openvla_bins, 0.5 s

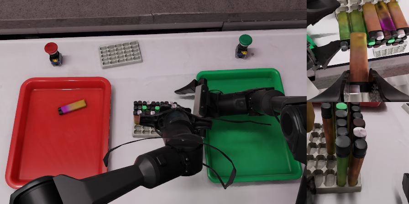R 68 21 925, -84 10 53, 8 -94 32, 100. L 42 19 797, -9 -34 94, -99 -8 -12, 22. Camera 871, 0 -43 -90

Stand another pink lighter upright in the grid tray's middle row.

128 128 128 128 128 128 255 128 136 148 128 128 128 29
